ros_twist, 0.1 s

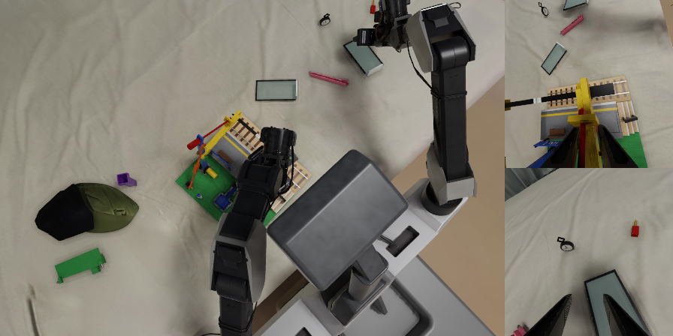R 440 -553 77, 53 -6 -85, -50 -83 -25, 36. L 319 -55 171, 22 -20 -96, -97 2 -23, 21. Camera 207 104 1060, 15 -14 -98, -67 -74 0

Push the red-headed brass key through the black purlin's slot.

right_twist: {linear: {x: 0.023, y: -0.085, z: -0.025}, angular: {x: -0.23, y: 0.01, z: -0.25}}
right_gripper: {position: 0.036}
left_twist: {linear: {x: 0.000, y: 0.000, z: 0.000}, angular: {x: 0.00, y: 0.00, z: 0.00}}
left_gripper: {position: 0.020}
